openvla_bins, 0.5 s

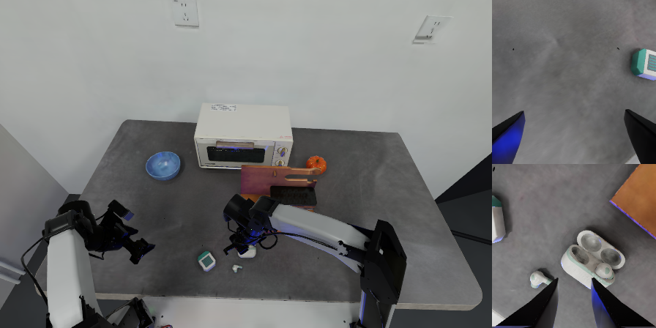R -4 248 747, -19 57 80, 80 -39 47, 24. L -294 215 689, 38 28 88, 80 38 -46, 77. Camera 812, 3 -64 -77

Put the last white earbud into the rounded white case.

113 142 118 128 100 69 68 128 128 128 128 128 128 228
